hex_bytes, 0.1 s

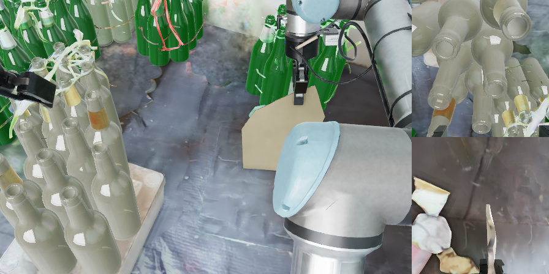R 239 656 671, 10 95 -29, -15 -28 -95, 8. L -277 424 427, 9 87 49, -99 2 14, 87. Camera 850, 1 77 64, 100 -2 0

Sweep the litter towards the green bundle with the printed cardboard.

8057CB7E38587F481BFFF800800800800800800019
